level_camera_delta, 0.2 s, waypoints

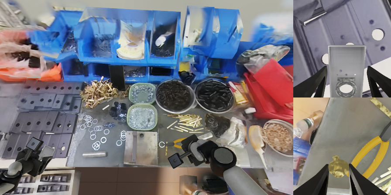R 171 711 116, 0 100 0, -45 0 89, 29. L -470 737 113, 9 87 49, 91 12 -39, 59. Camera 757, -2 88 48, 100 2 0

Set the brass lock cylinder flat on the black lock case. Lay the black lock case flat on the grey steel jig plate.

R500500500500500500482 L502503504500501499502
